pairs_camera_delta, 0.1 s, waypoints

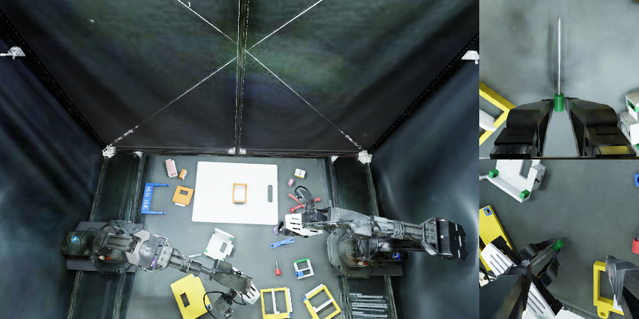R 146 247 1005, -55 36 76, 84 24 49, 46. L 10 466 1130, 0 38 92, -75 -61 25, 13. Camera 1254, 3 -42 -91

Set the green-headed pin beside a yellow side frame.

R: position x=+0 y=-2 z=+6 rotation rx=-0.5 ry=+1.1 rz=+1.2 | L: position x=-2 y=+7 z=+16 rotation rx=-0.2 ry=-0.3 rz=+0.1 grip=-13
